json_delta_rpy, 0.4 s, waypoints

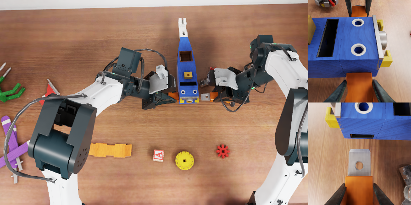R 356 -176 77, -6 61 -79, 100 2 -6, 26. L 357 -38 80, -4 -86 -52, -100 1 6, 26. Camera 24 20 904, 36 0 -93, -3 -100 -1

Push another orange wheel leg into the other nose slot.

{"right": {"position": {"x": 3.0, "y": 1.0, "z": 4.8}, "rotation": {"roll": 0.4, "pitch": -1.0, "yaw": -0.3}, "grip": 0.00}, "left": {"rotation": {"roll": 0.0, "pitch": 0.1, "yaw": 0.0}, "grip": 0.00}}
